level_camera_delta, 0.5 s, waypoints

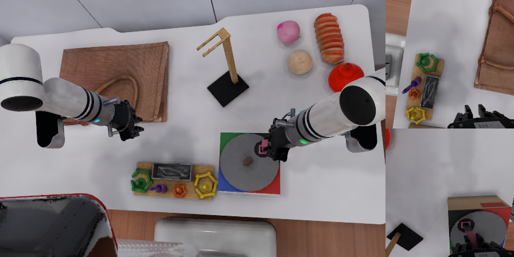R 20 690 143, -37 93 3, -8 0 -100, 15. L -282 649 197, 13 99 7, -19 -4 98, 17. Camera 831, -21 94 26, 98 22 0

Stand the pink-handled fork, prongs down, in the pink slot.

R497513500500500500485 L500500500500500500500
